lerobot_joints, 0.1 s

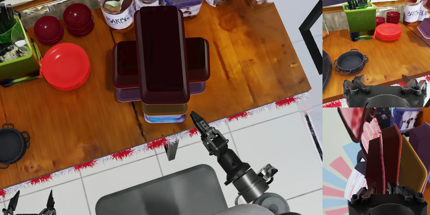R joints 57 -67 -147 139 105 0 -15, 342 -148 235, 95 32 2, 1 4 -100, 29. L joints 117 -68 -71 -137 -24 33 31, 296 319 129, 78 -24 -58, -29 -96 0, 89. Camera 134 9 1248, 24 -8 -97, -31 -95 0
{"right_j1.pos": 57.4, "right_j2.pos": -66.7, "right_j3.pos": -147.2, "right_j4.pos": 139.4, "right_j5.pos": 104.9, "right_j6.pos": -0.1, "right_j7.pos": -14.9, "right_grip.pos": 32, "left_j1.pos": 117.3, "left_j2.pos": -68.0, "left_j3.pos": -71.1, "left_j4.pos": -137.2, "left_j5.pos": -24.5, "left_j6.pos": 33.2, "left_j7.pos": 30.8, "left_grip.pos": 100}

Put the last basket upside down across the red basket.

{"right_j1.pos": 50.6, "right_j2.pos": -61.8, "right_j3.pos": -133.1, "right_j4.pos": 136.9, "right_j5.pos": 113.3, "right_j6.pos": -10.3, "right_j7.pos": -19.9, "right_grip.pos": 79, "left_j1.pos": 117.3, "left_j2.pos": -68.0, "left_j3.pos": -71.1, "left_j4.pos": -137.2, "left_j5.pos": -24.5, "left_j6.pos": 33.2, "left_j7.pos": 30.8, "left_grip.pos": 100}
